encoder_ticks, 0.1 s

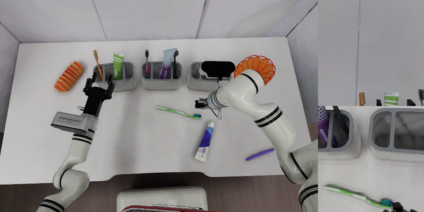R joints 46 108 -104 -75 -143 -90 218, 394 -150 93, 17 8 -98, 1 -100 -8, 0. L joints 7 -114 119 76 147 -25 -167, 465 199 189, 98 -20 -8, -20 -98 3, 48. Camera 151 21 877, 30 -1 -95, -2 -100 1
2566,3273,869,1193,425,1022,4529,0,2128,752,3397,2910,3717,1769,143,48

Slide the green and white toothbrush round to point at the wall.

2595,3320,855,1233,391,1073,4555,0,2128,752,3397,2910,3717,1769,143,49
